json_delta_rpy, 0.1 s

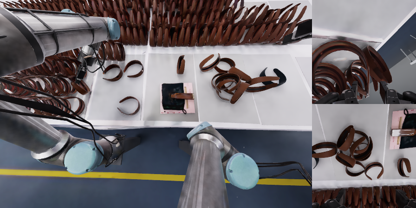R 374 -368 431, 48 -1 -88, 1 100 0, 87. L 385 516 145, -75 49 -44, -66 -58 47, 42. Camera 107 6 644, 29 5 -95, 7 -100 -3

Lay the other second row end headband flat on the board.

{"left": {"position": {"x": -3.6, "y": 1.8, "z": -3.7}}}
